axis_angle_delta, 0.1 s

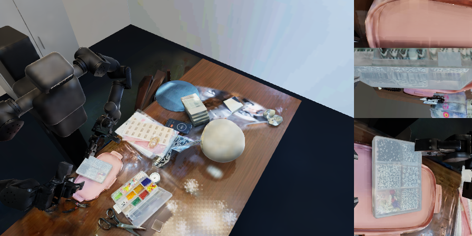R 238 -195 110, -22 60 -77, 97 24 -9, 45. L 118 -48 31, 17 -89 -42, 17 -40 90, 42. Camera 891 -300 1148, -36 53 -77, 82 57 1

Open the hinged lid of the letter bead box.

right position: -0.6 1.3 -1.9; rotation: 0.96 0.00 -0.29 1.9; gripper: 4.4
left position: -0.2 1.5 1.3; rotation: -0.94 -0.32 0.10 0.4; gripper: 4.4
